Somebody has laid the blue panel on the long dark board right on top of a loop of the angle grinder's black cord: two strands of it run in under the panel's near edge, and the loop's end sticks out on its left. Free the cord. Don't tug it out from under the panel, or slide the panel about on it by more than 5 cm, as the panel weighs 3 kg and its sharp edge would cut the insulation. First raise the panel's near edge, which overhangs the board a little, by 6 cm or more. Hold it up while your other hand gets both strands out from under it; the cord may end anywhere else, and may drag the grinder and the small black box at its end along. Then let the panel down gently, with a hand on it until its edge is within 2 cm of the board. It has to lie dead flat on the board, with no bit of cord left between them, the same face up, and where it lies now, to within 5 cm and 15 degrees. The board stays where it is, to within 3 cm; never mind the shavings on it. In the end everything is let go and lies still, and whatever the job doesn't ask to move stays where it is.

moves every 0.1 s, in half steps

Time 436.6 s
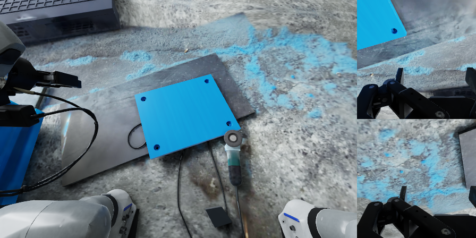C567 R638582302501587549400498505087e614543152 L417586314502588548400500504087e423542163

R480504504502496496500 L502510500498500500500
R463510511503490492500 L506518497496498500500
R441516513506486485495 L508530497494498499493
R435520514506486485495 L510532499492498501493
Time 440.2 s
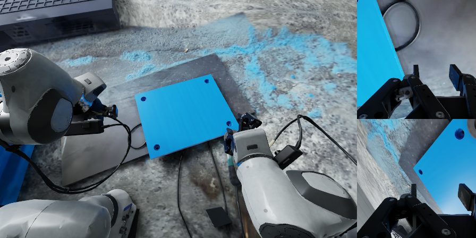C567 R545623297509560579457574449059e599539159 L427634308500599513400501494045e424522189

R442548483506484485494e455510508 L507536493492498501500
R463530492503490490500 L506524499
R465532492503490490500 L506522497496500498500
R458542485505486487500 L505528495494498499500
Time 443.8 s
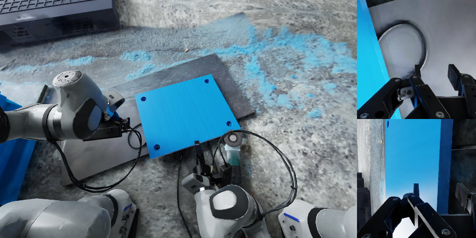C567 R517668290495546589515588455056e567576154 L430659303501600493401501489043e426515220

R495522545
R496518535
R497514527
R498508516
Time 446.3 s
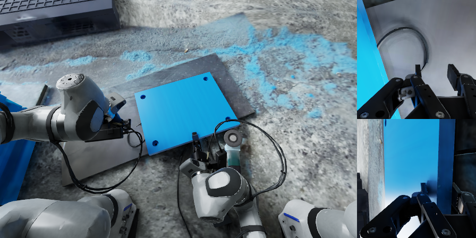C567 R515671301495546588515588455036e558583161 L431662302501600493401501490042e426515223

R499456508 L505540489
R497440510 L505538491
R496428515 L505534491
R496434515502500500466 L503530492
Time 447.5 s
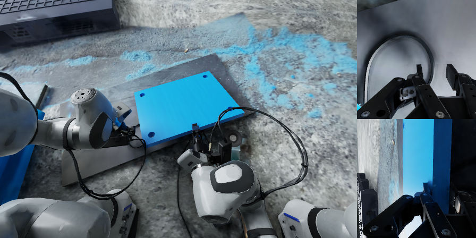C567 R514651304495547588515588454029e562567164 L432674299501600493401501490038e427516237

R497480506 L502504498
R497476506 L502506496
R497478506 L500504498
R497486504
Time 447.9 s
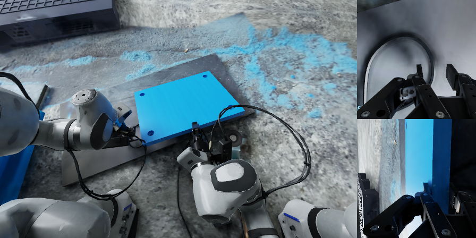C567 R514648305495547588515588454029e562565164 L432675299501600493401501490038e428516238

R498492502
R498492502
R498492502
R498492502
R498494502
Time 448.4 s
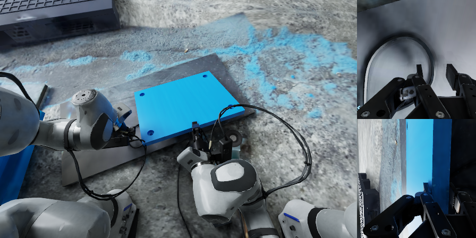C567 R514648305495547588515588455029e562565164 L432675299501600493401501490038e428516238

R498496502
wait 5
L500506498500500500491
L500512498500500500491
L500512500500500502464
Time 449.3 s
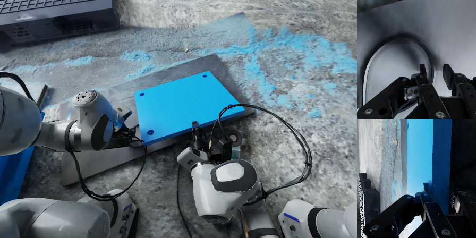C567 R514647305495546589515588455028e563565164 L432676299501600493401501490028e428516239

L500506502500500502471
L498506502498500500474
L492506499498498500485
L494506497498498500495
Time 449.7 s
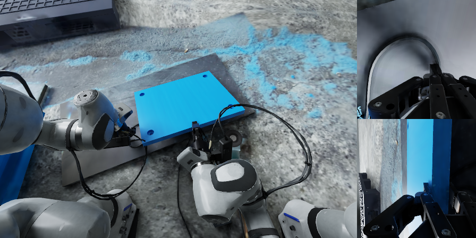C567 R514647305495546589515588455028e563565164 L433676299501600494401500489000e428516240

L495506495
L485498496
L477490497
L451480498
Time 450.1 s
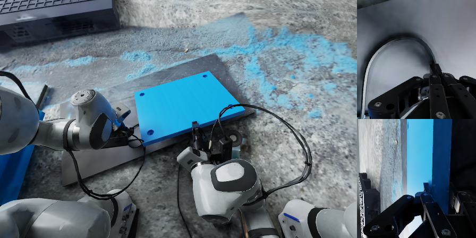C567 R514647305495546589515588455028e563565164 L429675299501600493401500489000e427516238

L437470500
L431466494
L433466492
L437466492
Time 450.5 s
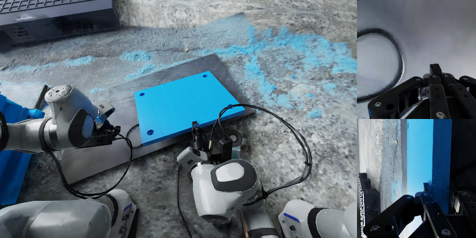C567 R514647305495546589515588455028e563565164 L418669299501600493401500489000e424515230

L459478495
L448462490
L430444486
L411416479
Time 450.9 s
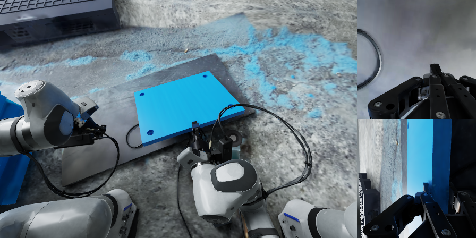C567 R514647305495546589515588455028e563565164 L403659297501600493401500489000e424515217

L422412475
L441410477
L443406477
L452398474
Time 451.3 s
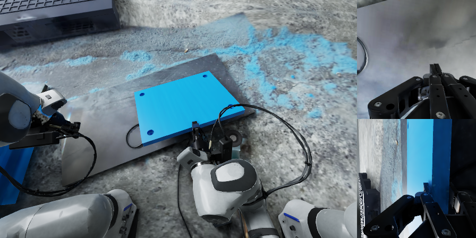C567 R514647305495546589515588455028e563565164 L392643293501600494401500489000e427518199

L460396473
L467394474
L473394473
L479392474
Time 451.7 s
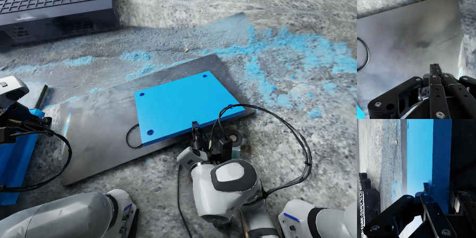C567 R514647305495546589515588455028e563565164 L384618288501600494401500489000e432525185

L483390474
L489390473
L493390475
L497390474
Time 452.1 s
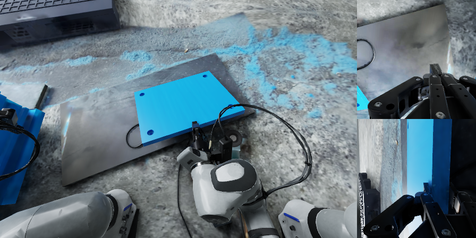C567 R514647305495546589515588455028e563565164 L382596283500600494401500489000e434528179

L497388474
L501388476
L503388475
L506406479
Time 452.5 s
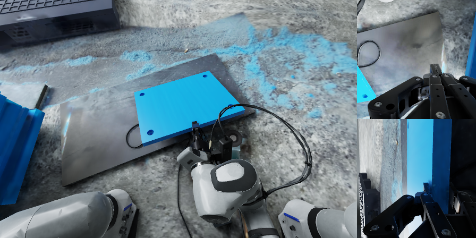C567 R514647305495546589515588455028e563565164 L382576279500600494401500489000e435529179

L506422483
L503450490
L501462492
L500484496
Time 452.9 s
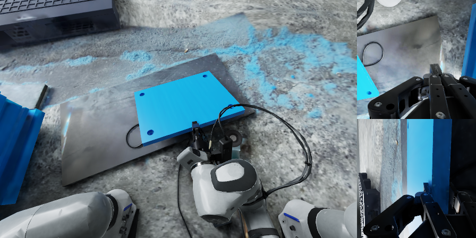C567 R514647305495546589515588455028e563565164 L383563276501600493401500489000e435528180

L500494498
hold
hold
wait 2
L509516505
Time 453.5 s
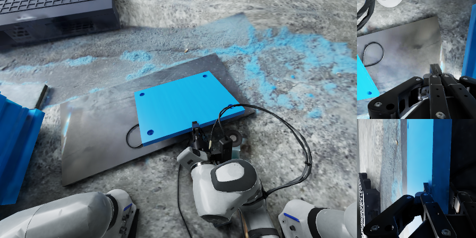C567 R514647305495546589515588455028e563565164 L383563276501600493401500489000e435528180

L519532510
L530554518500498500514
L533560520502498502506
L535564520
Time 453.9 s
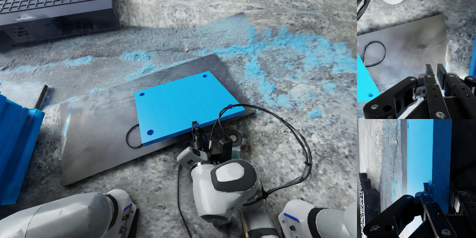C567 R514647306495546589515588455028e563565164 L389573280501600493401500488009e435529179

L522540513502498500495
L522540511
L526546515
L537568520500498502500
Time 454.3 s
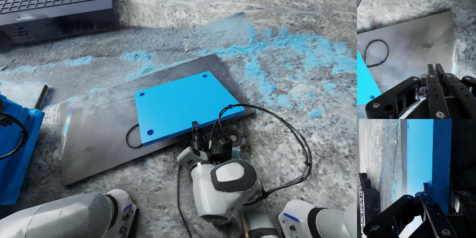C567 R514647306495546589515588455028e563565164 L394583283501600493401500487006e436530177

L524544515
L520538512502498500509
L524546513502498500509
L534568518500496500505
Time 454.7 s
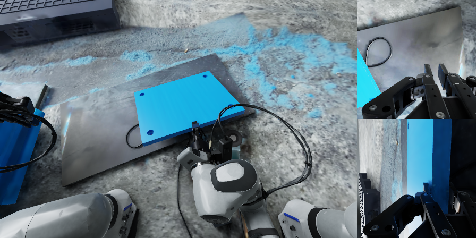C567 R514647306495546589515588455028e563565164 L398591286501600493401501486015e436530177

L524546513
L520538512
L522548515
L533570520502498500500
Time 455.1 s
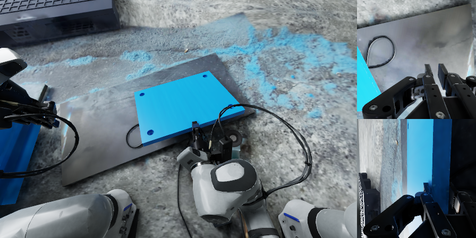C567 R514647306495546589515588455028e563565164 L404603289501600493401500485015e436530178

L522546515
L520540512500498500509
L524548511500498502509
L532570518500498502506
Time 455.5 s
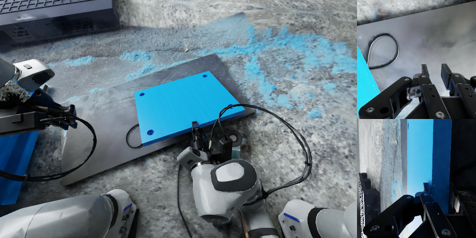C567 R514647306495546589515588455028e563565164 L409613292501600493401500484024e435528180

L520546512
L517540510
L522550513500498500500
L530572516
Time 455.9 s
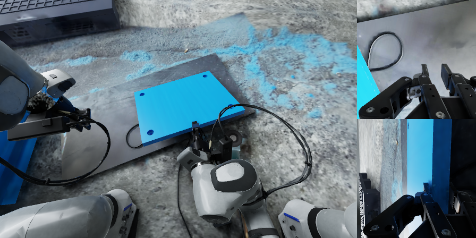C567 R514647306495546589515588455028e563565164 L414624294501600493402500483024e434526183

L518548512
L515540510502496500508
L521550510502496500508
L530574513500498500506
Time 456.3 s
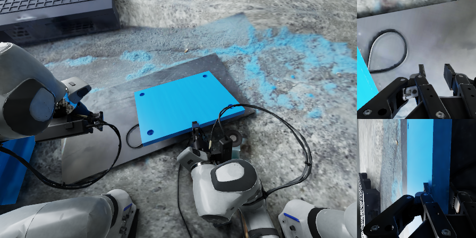C567 R514647306495546589515588455028e563565164 L418635296501600494402500481032e432523189

L519550510
L515542510
L519550508502498500500
L525574509
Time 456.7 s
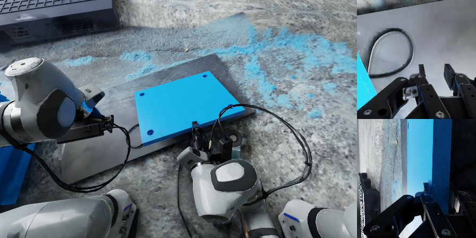C567 R514647306495546589515588455028e563565164 L422645298501600494402500480032e431519199

L515550508
L513542506
L517552504
L525576505500498500500
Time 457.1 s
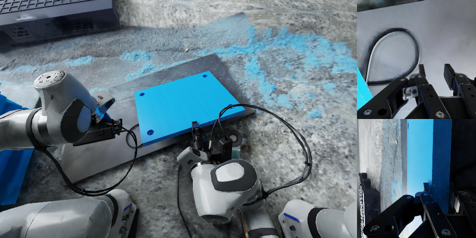C567 R514647306495546589515588455028e563565164 L425654298501600494402500480032e430516209

L515552506
L511540505
L510540503
L514554500
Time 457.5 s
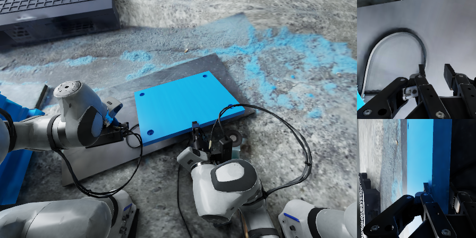C567 R514647306495546589515588455028e563565164 L428666299502600493402500479032e429515224

L508534503
L504520502
L504520500
L506528499
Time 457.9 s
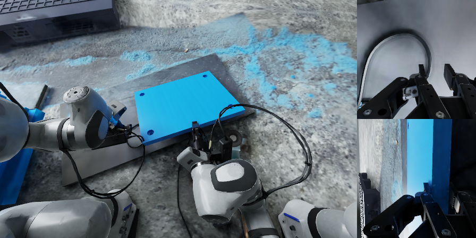C567 R514647306495546589515588455028e563565164 L430672299502600494402500479032e429515233

L506524501
L504512502
L504510500
L504514500
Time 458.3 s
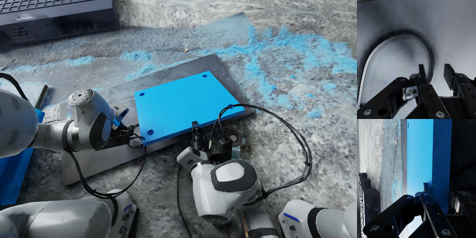C567 R514647306495546589515588455028e563565164 L430674299502600494402500479032e428516237

L504518500
L502512500
L500506500
L500508500
L500508500
L500508500
L500508500
L500508500
L500508500
L500508500
L500508500
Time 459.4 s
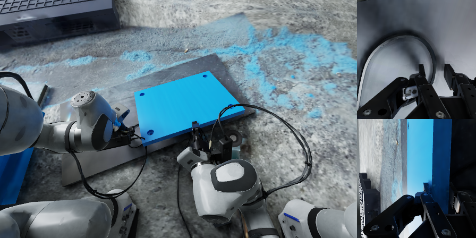C567 R514647306495546589515588455028e563565164 L431676299502600494402500479032e428516240

L500508500
L500508498
L500506496
L499504494
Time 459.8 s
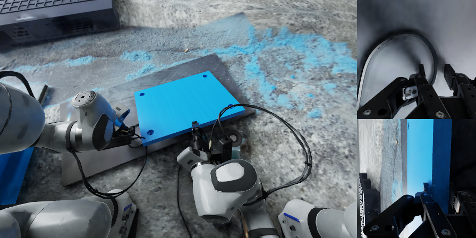C567 R514647306495546589515588455028e563565164 L431677300502600494402500479033e428516241

L499504494
L499504494
L500502496
L498500498
L498500498500500500468
L498500498500500500468
L498500498500500500472
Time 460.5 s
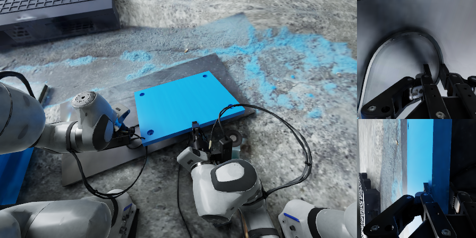C567 R514647306495546589515588455028e563565164 L431677299502600494402500479018e428516241

L498498500500500500482
L500498502500500500492
L500498502500500500495
L500498502500500500495
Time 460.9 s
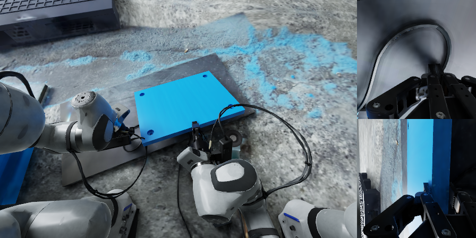C567 R514647306495546589515588455028e563565164 L431677299502600494402500479005e428516241

L500498502500500500495
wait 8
L490494499
L482486498
L459476495
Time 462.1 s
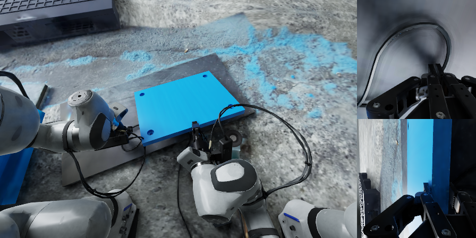C567 R514647306495546589515588455028e563565164 L428675299502600494402500479005e428516238

L443472493
L431474492
L431480492
L435484492
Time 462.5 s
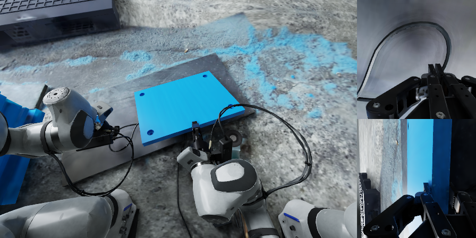C567 R514647306495546589515588455028e563565164 L416670298502600494402500479005e426515231

L433486492
L439486495
L449490496
L461492497
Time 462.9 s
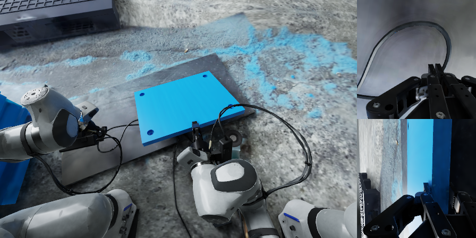C567 R514647306495546589515588455028e563565164 L403668297502600494402500479005e424515228

L473496497
L477496497
L480498498
L480498498
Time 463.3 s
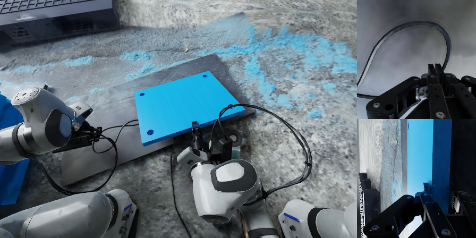C567 R514647306495546589515588455028e563565164 L398667296502600494402500479005e424515227

L484498500
L486498500
L484498498
L484498498
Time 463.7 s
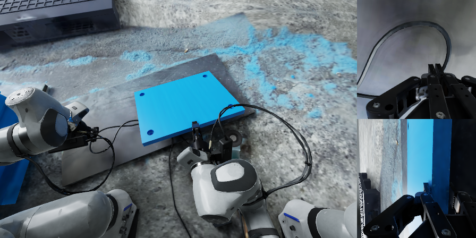C567 R514647306495546589515588455028e563565164 L395666296502600494402500479005e423515227

L488500499
L492500501
hold
hold
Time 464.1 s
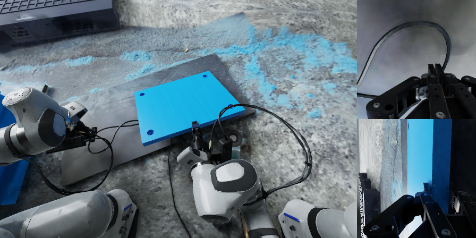C567 R514647306495546589515588455028e563565164 L394666296502600494402500479005e423515227

hold
hold
L482494498500504500495
L465484496500506500495
L448446488500510500495
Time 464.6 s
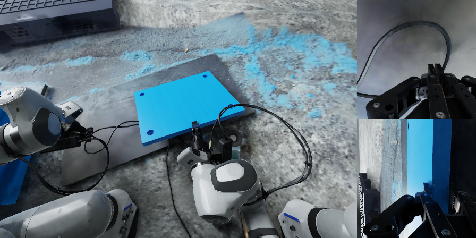C567 R514647306495546589515588455028e563565164 L389664295501600494402500482005e423515224

L447414482500514500495
L461392477500516500495
L475394475500516500495
L487396477500516500495
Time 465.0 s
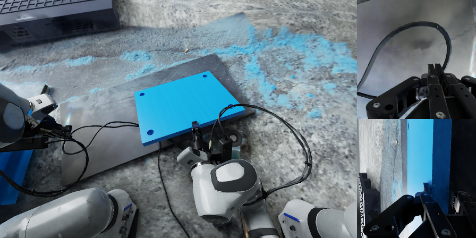C567 R514647306495546589515588455028e563565164 L382643291500600494400500494005e430517204

L489392477500516500495
L495390476500516498495
L499392478498516498495
L501392478498516500495
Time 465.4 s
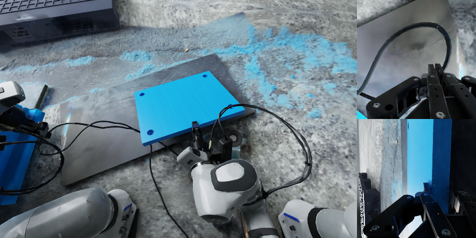C567 R514647306495546589515588455028e563565164 L380620287500600494400500506005e436523188

L504390479500516500495
L508390479500518500495
L510392479500518498495
L512392480500516498495
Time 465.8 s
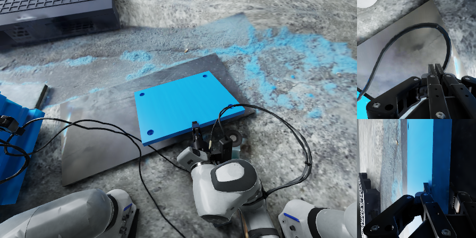C567 R514647306495546589515588455028e563565164 L381598282499600494402500518005e438528180

L512392480500516498495
L512406482500514500495
L510424487500512500495
L509452491500508500495
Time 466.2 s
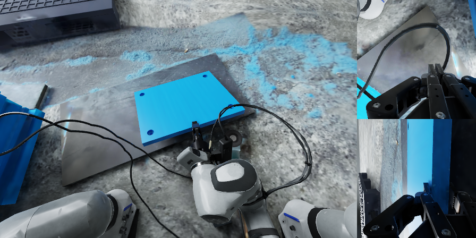C567 R514647306495546589515588455028e563565164 L382581279498600494404499527005e438530178

L507464493500506498495
L506484497
L504496502
L502502502
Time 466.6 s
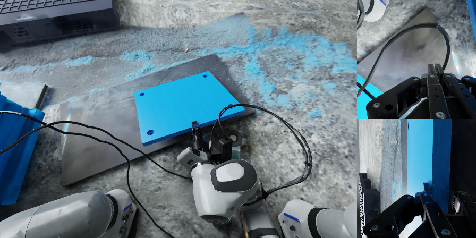C567 R514647306495546589515588455028e563565164 L382576278498600494404500529005e437530178

L502502504
L502500504
L502500504
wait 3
L494486497498504504495
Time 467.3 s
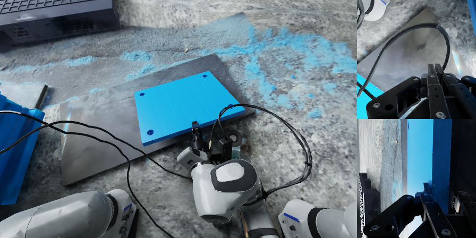C567 R514647306495546589515588455028e563565164 L383577278498600494404500529005e437530178

L487472492497510508495
R500508498 L474450485494520517495
R500516496 L468442482490526519495
R500516496 L478460485494516513495
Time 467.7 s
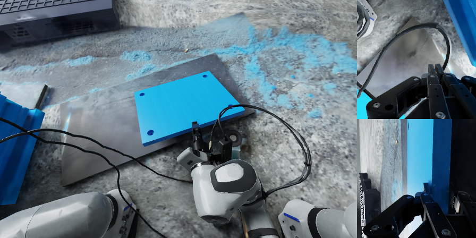C567 R514648305495545589515588456028e562566163 L378567276487599491410492543005e436530178

R501532492 L477478491492516515495
R503544490 L469486494489522522495
R503554488 L470516504487520524495
R501548492 L477550513490514519495
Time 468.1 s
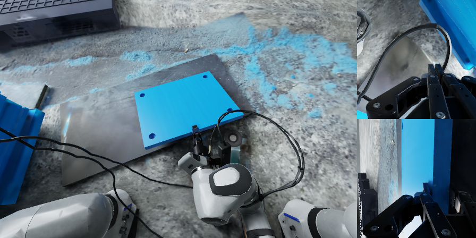C567 R515655303495545589515588456030e561571162 L372567276472595486418484555005e435530178

R502534496 L482560516494510515495
R500532498 L490554515497504510495
R502534498 L496554517499500506495
R502538496 L497570523499498506495
